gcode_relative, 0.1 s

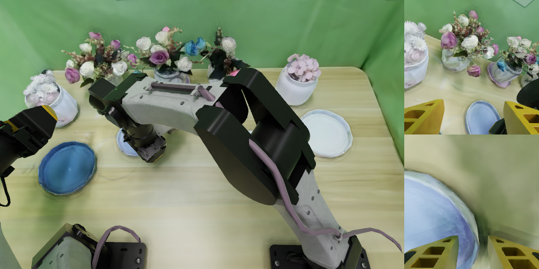R 257 153 14, 7 7 -100, -69 -71 -10, 24. L 240 326 198, 93 -17 -34, 2 -87 49, 51. Camera -5 6 584, 48 2 -88, 2 -100 -1

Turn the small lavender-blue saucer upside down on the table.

T1 G91 G1 X-0.5 Y-1.1 Z0.2 A0.0 B0.0 C0.0 S20.7
T2 G91 G1 X0.0 Y0.0 Z0.0 A0.0 B0.0 C0.0 S51.3
